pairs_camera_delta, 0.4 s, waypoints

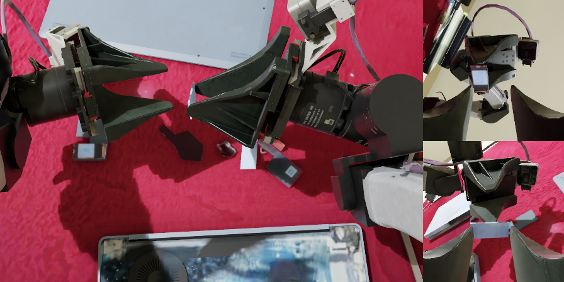R -9 -49 609, -95 -30 -2, 17 -59 79, 42. L -59 -59 613, 95 -25 19, -9 -80 -60, 44. Camera 702, -2 -35 -94

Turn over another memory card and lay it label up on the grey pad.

R: position x=-2 y=+2 z=-2 rotation rx=-0.9 ry=-0.3 rz=+0.3 grip=-12 | L: position x=+3 y=+7 z=+7 rotation rx=-1.9 ry=+0.2 rz=+0.5 grip=-1
